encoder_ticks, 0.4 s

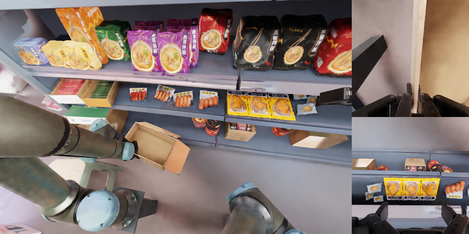R joints 45 -127 111 -95 -71 -41, 368 -363 418, 46 0 -89, 0 100 0, 88. L joints 93 -72 150 -156 -114 109, 258 341 -64, -16 -42 -89, 97 -23 -7, 7. Camera 71 0 761, 51 16 -85, 17 -98 -9
2557,600,3312,970,1237,1582,88,3103,1227,3750,275,746,3284,7

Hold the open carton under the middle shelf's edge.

2557,600,3312,970,1237,1582,88,2840,1342,3748,-11,708,3009,0
